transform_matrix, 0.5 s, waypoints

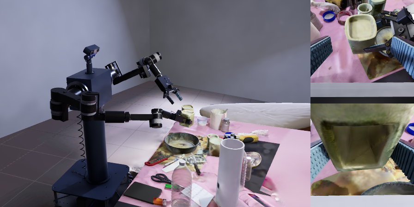R 733 -6 119, 37 80 -47, 91 -41 1, 72. L 664 41 232, 67 -30 -68, -42 -91 -1, 82. Base. Camera 1010 -1740 880, -25 90 -34, 96 27 0
right matrix: 0.189 0.911 0.367 0.733 0.429 -0.412 0.804 -0.006 0.884 0.005 -0.468 0.119; gripper: 0.072
left matrix: 0.613 -0.420 0.669 0.664 -0.291 -0.908 -0.303 0.041 0.735 -0.009 -0.678 0.232; gripper: 0.082
base: 0.000 0.000 0.000

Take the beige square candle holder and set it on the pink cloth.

right matrix: 0.188 0.912 0.365 0.733 0.429 -0.411 0.805 -0.006 0.884 0.005 -0.468 0.119; gripper: 0.061
left matrix: 0.614 -0.419 0.668 0.698 -0.289 -0.908 -0.304 0.029 0.734 -0.007 -0.679 0.180; gripper: 0.084
